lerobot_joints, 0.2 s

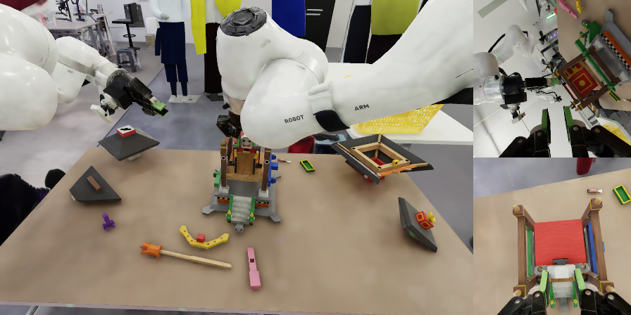R joints 33 1 13 -115 -31 130 72, 480 0 225, 47 -6 -88, -10 -99 1, 36. L joints -5 35 18 -76 -68 56 -119, 565 239 267, -50 -83 -23, 46 -3 -89, 23. Camera -101 18 577, 82 1 -57, 3 -100 2
{"right_j1.pos": 33.2, "right_j2.pos": 0.7, "right_j3.pos": 13.3, "right_j4.pos": -115.5, "right_j5.pos": -31.0, "right_j6.pos": 130.3, "right_j7.pos": 72.4, "right_grip.pos": 41, "left_j1.pos": -5.2, "left_j2.pos": 35.3, "left_j3.pos": 18.1, "left_j4.pos": -75.8, "left_j5.pos": -68.2, "left_j6.pos": 55.7, "left_j7.pos": -119.3, "left_grip.pos": 26}

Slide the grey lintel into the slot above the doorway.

{"right_j1.pos": 33.2, "right_j2.pos": 1.0, "right_j3.pos": 13.3, "right_j4.pos": -115.4, "right_j5.pos": -31.2, "right_j6.pos": 130.5, "right_j7.pos": 72.5, "right_grip.pos": 0, "left_j1.pos": -5.2, "left_j2.pos": 35.3, "left_j3.pos": 18.1, "left_j4.pos": -75.8, "left_j5.pos": -68.2, "left_j6.pos": 55.7, "left_j7.pos": -119.3, "left_grip.pos": 26}
